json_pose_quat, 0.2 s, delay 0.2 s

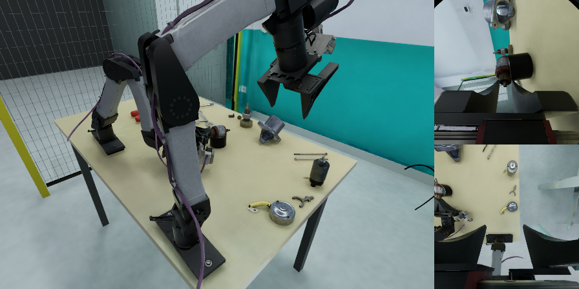R 274 -355 318, 48 -1 -88, 1 -100 2, 87. L 310 8 68, 98 -10 -14, -13 9 -99, 28. Camera -177 -644 529, 53 66 -53, 78 -63 0
{"right": {"position": [0.274, -0.355, 0.318], "rotation": [0.007, 0.969, 0.006, 0.248], "gripper": 0.087}, "left": {"position": [0.310, 0.008, 0.068], "rotation": [0.457, -0.483, 0.580, -0.471], "gripper": 0.028}}

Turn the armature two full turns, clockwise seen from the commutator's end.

{"right": {"position": [0.273, -0.355, 0.318], "rotation": [0.007, 0.969, 0.005, 0.249]}, "left": {"position": [0.307, 0.011, 0.070], "rotation": [0.469, -0.485, 0.576, -0.462], "gripper": 0.000}}
